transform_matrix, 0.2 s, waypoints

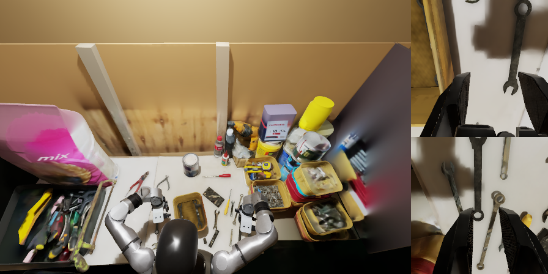R 204 -263 119, -18 2 -98, 17 99 -1, 22. L 236 157 106, -11 -3 -99, -21 98 -1, 44. Camera -50 -61 1051, 66 0 -75, 3 -100 2
right matrix: -0.969 0.168 -0.184 0.204 0.166 0.986 0.023 -0.263 0.185 -0.008 -0.983 0.119; gripper: 0.022
left matrix: -0.972 -0.207 -0.114 0.236 -0.205 0.978 -0.031 0.157 0.118 -0.007 -0.993 0.106; gripper: 0.044

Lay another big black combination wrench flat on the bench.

right matrix: -0.969 0.169 -0.183 0.204 0.167 0.986 0.023 -0.263 0.184 -0.008 -0.983 0.118; gripper: 0.021
left matrix: -0.972 -0.211 -0.108 0.238 -0.208 0.978 -0.032 0.139 0.112 -0.009 -0.994 0.108
